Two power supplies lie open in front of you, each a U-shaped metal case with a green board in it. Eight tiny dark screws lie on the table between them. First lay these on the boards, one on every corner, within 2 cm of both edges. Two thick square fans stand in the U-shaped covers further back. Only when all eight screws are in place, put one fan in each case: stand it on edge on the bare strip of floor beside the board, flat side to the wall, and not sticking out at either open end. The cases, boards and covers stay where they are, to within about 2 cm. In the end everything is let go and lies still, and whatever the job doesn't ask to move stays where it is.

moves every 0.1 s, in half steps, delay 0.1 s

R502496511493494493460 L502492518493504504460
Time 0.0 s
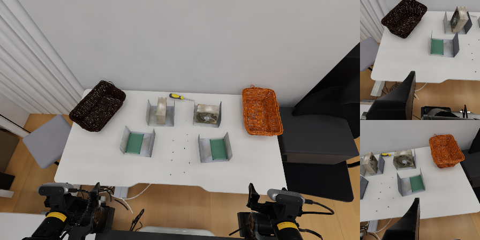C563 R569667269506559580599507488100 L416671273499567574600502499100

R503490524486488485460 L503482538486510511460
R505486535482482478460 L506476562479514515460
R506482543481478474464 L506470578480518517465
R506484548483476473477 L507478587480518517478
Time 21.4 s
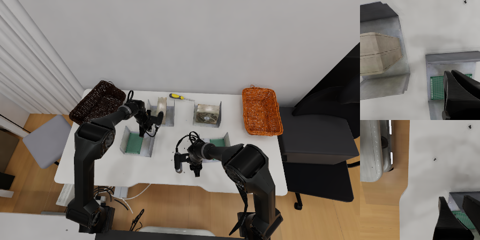C563 R513735303501600499493501600029 L456731349514599498483500401004

R458564489 L442554513500490493497
R466558491 L450568507497494495497
R472552494 L464566503
R476548496 L472558501
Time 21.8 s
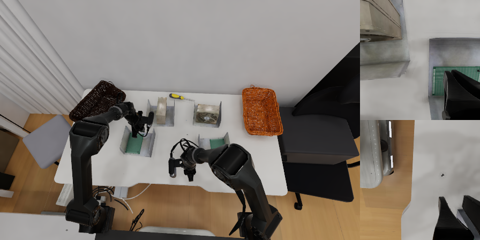C563 R508744300502600499493501600029 L447740351516599499487501401004

R478546495 L478550502
R479546497 L480546505
R485534498 L486534504
R488530500 L487530506
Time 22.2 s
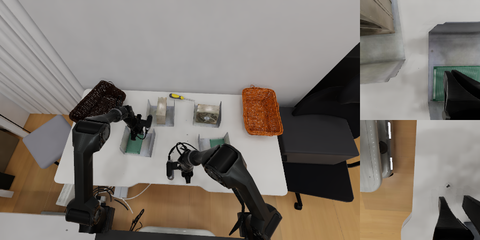C563 R505750299502600499493501600029 L445746351517599497486499401004

R490526499 L488528507
R488526500 L491528508
R490522499 L491524508
R491520501 L491522508
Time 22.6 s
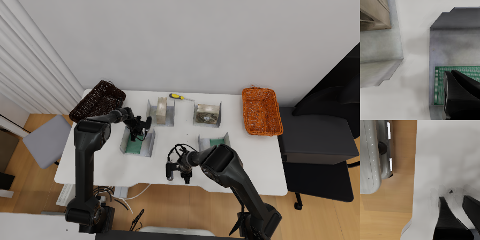C563 R505753299502600499493501600029 L444750351517599497486500401004

R493518500 L491520508
R493518500 L493522507
R494518499 L493522507
R494516501 L493518507
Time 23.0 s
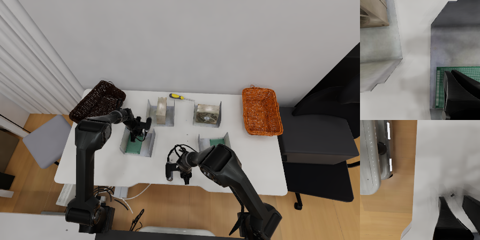C563 R504754299502600499493501600029 L444752351517599497486500401004

R496514500 L493512507
R494510501 L495508508
R496510500 L495506508
R496510500 L497506507
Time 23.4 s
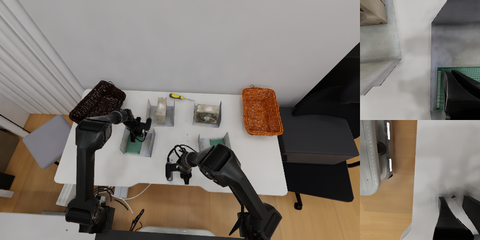C563 R504755299501600499493501600029 L443753351517599498487500401004

R496508500 L496504505
R497506499
R497504499
hold
